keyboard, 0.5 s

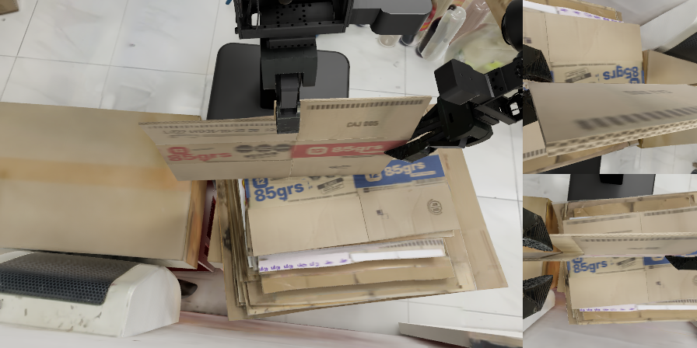R 35 473 252, 5 100 -3, 3 -3 -100, 29. L 238 649 272, -56 83 -5, -4 3 100, 5. Camera 944, 0 95 33, 100 0 0

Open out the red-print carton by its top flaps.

R> d3 f4 w1 L> x5
